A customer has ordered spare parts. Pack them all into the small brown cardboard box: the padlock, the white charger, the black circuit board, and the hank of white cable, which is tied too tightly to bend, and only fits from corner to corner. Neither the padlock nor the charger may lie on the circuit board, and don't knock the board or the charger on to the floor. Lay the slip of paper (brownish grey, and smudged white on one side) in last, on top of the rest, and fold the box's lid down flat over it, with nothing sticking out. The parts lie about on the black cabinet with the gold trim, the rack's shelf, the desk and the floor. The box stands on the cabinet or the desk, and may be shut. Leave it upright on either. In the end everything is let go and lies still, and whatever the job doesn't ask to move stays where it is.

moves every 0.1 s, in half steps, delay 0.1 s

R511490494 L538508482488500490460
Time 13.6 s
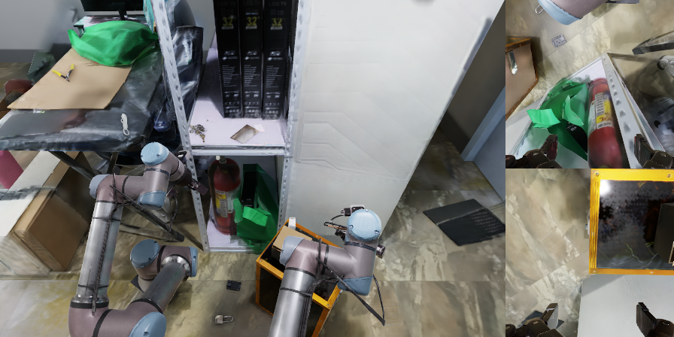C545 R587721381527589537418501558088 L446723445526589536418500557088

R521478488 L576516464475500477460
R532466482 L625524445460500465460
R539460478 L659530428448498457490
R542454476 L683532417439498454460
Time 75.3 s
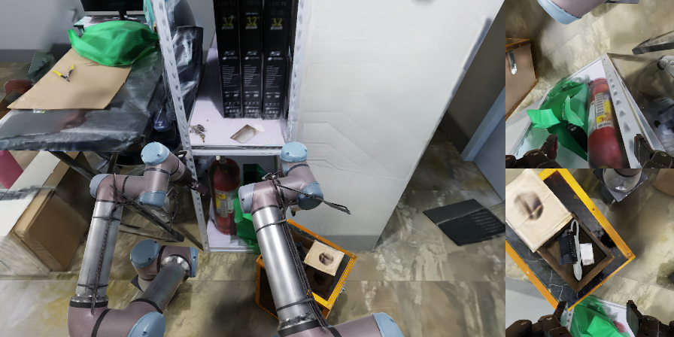C545 R526721413496600504403497476069 L446723445526590536418500558088

R422346632510544509517
R423350636512546509508
R424352638512548509500
R429354645515552507500
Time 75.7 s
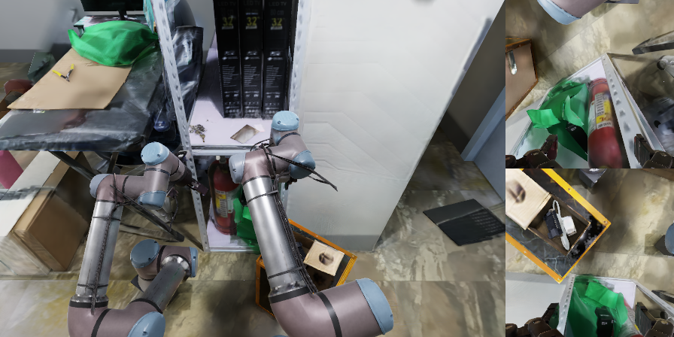C545 R517702429493599509400494494086 L446723445526590536418500558088

R434358649517556507500
R437366656524562502500
R439372662526568497500
R429392657533570486500
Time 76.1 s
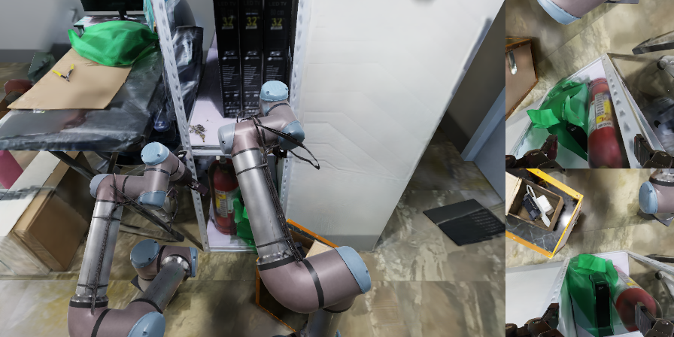C545 R508683450495598519402491520086 L446723445526590536418500558088

R418408650538572476500
R405436632543570466500
R396458618547566458500
R415490594540552462500
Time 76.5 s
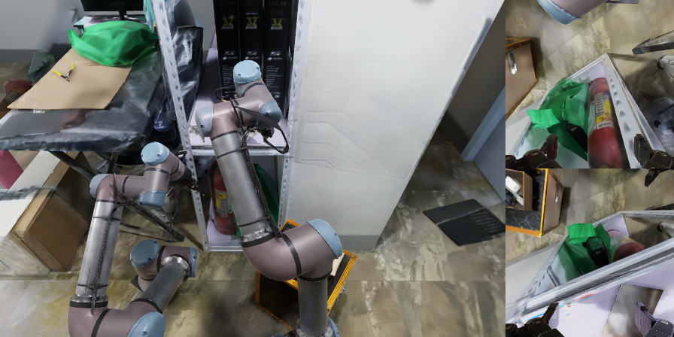C545 R500673466510594532410495544086 L446723445526590536418500558088

R438516577533538467500
R461520552522524479500
R478520533512512487500
R488514519506506494500
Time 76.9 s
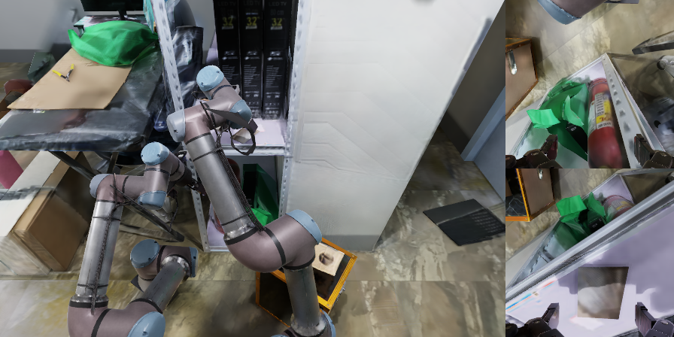C545 R492673476530586541420499560086 L446723445526590536418500558088

R493508509
R495504504
R497504503
hold
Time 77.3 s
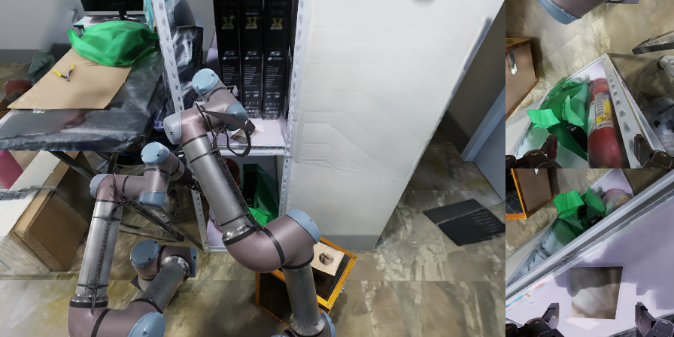C545 R491674477532585542421500561086 L446723445526590536418500558088

hold
hold
hold
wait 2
R508508506495500504488
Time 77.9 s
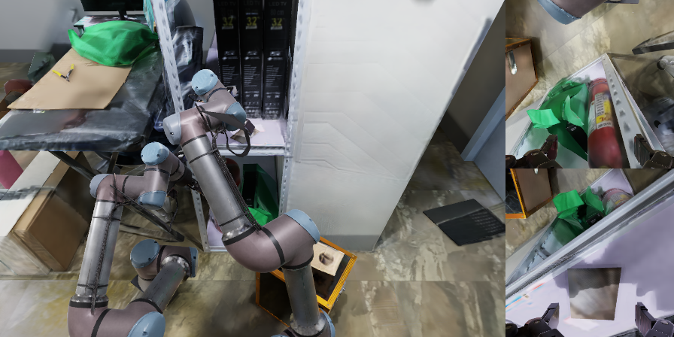C545 R490675477532585542421500561086 L446723445526590536418500558088

R515520514492500507488
R521528518490500508488
R524534519490500508490
R519532519491500505500
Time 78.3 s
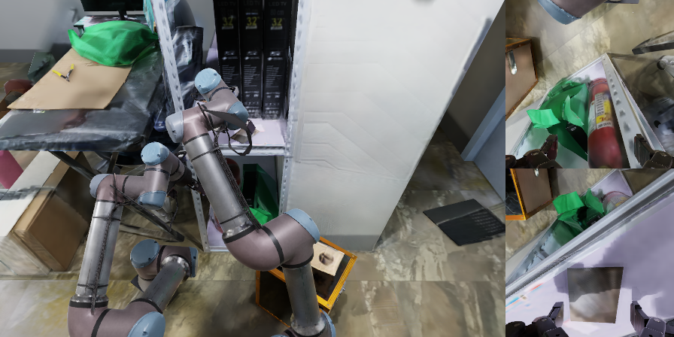C545 R492677479530587539421500561074 L446723445526590536418500558088

R515528514495500504500
R510520509
R506514506
R505506502
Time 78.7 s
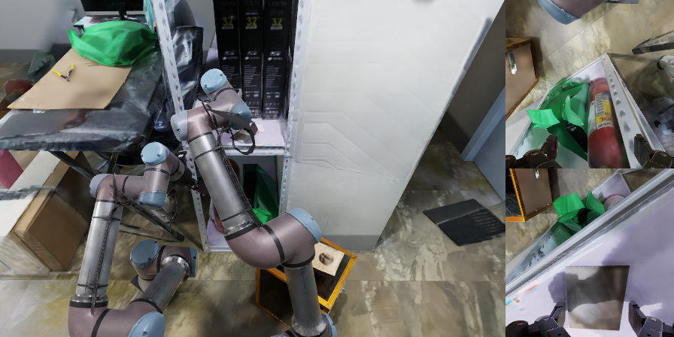C545 R493681481529588537421501561074 L446723445526590536418500558088

hold
R504496499
R503496497
R501496497
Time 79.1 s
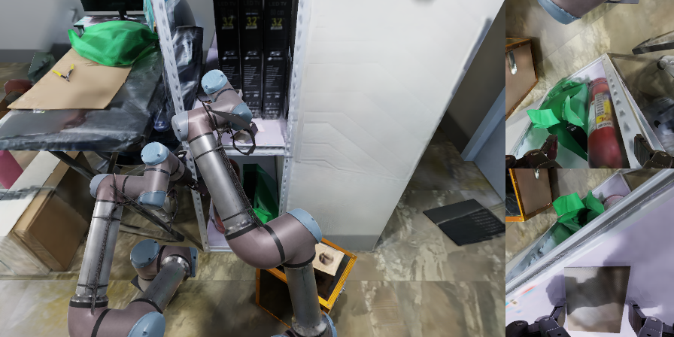C545 R494681481529588537421500561074 L446723445526590536418500558088

R501496497
hold
hold
hold
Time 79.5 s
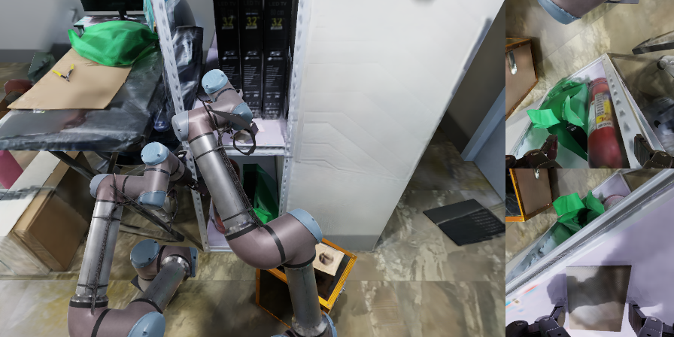C545 R494681481529588537421500561074 L446723445526590536418500558088

hold
R500502500
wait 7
R500510500
R500512500
R500512500
R500512500
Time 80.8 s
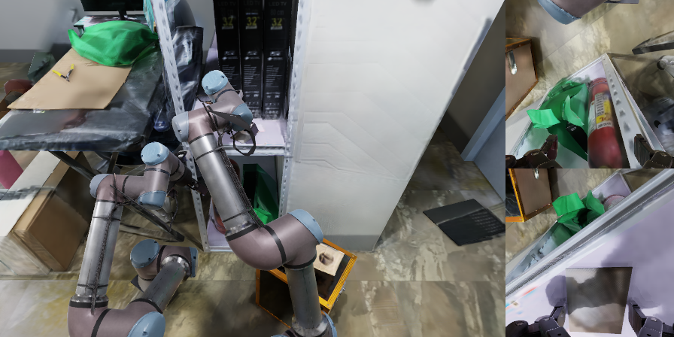C545 R494682481529588537421500561074 L446723445526590536418500558088

R500508500
R500508500
R500508500
R500506500
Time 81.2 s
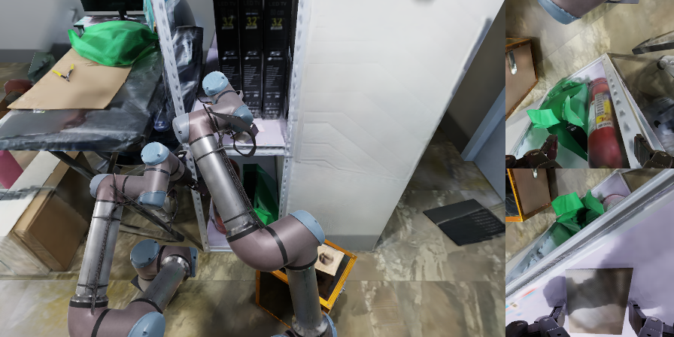C545 R494682481528588538421499561074 L446723445526590536418500558088

R500506500
R500504500
R500500500500500500500
hold
hold
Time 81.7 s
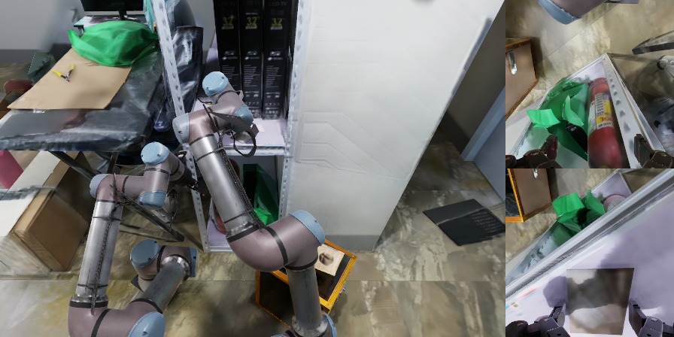C545 R494682481528588538421499561074 L446723445526590536418500558088

hold
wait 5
R500500500497500499500
hold
hold
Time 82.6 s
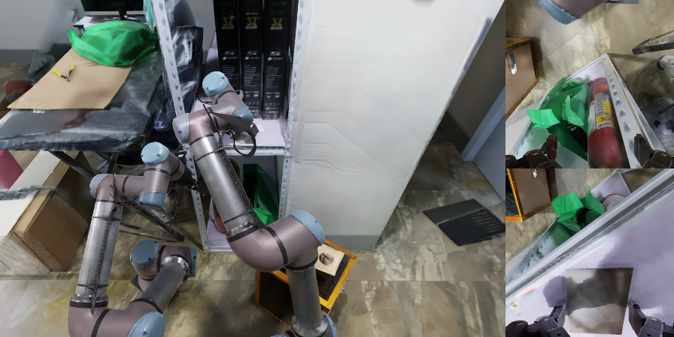C545 R494682481528588538421499561074 L446723445526590536418500558088

hold
hold
hold
hold
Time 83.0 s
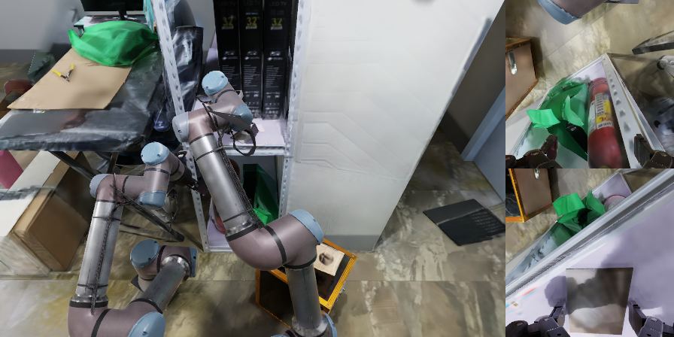C545 R494682481529588537421500561074 L446723445526590536418500558088

hold
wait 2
R500512500502500499494
R500512500502500499494
R501512497499500498494
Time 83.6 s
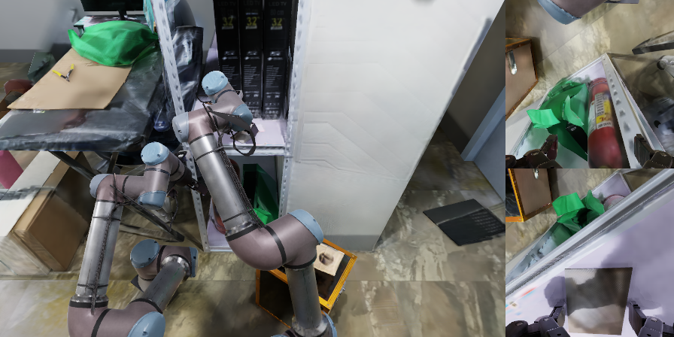C545 R494682481529588538421500561074 L446723445526590536418500558088

R501512497
R498514501
R497510497
R497510497
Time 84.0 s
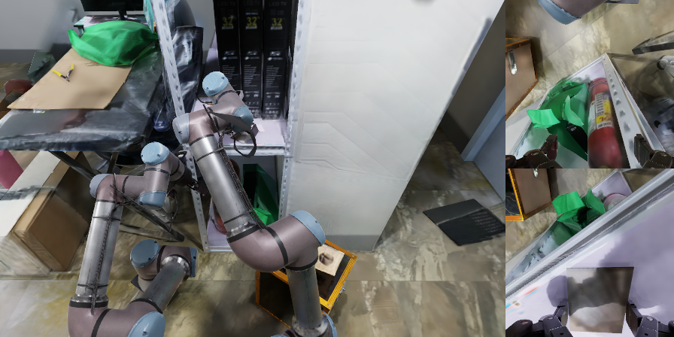C545 R494682481529588538421500561068 L446723445526590536418500558088

R497510497
R497510497
R497510497
R497510497
R497510497
R497500497498500501487
R497498497498500501487
R497498497498500501487
